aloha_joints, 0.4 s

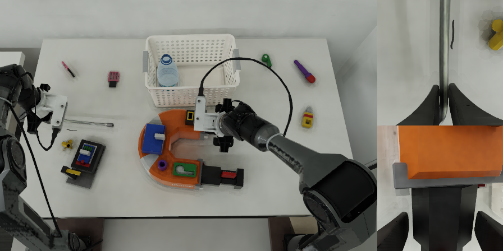R joints 34 103 -62 -11 35 -44, 332 -101 51, 34 6 -94, 94 -10 33, 63. L joints 16 113 -79 -2 62 112, 361 399 51, 0 0 -100, -100 9 0, 8. Camera 2 5 856, 39 -1 -92, -1 -100 1
[0.277, 1.970, -1.387, -0.040, 1.083, 1.951, 0.09, 0.602, 1.796, -1.077, -0.190, 0.607, -0.760, 0.71]

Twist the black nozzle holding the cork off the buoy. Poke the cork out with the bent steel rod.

[0.277, 1.970, -1.387, -0.040, 1.083, 1.951, 0.00, 0.601, 1.796, -1.077, -0.186, 0.603, -0.761, 0.41]
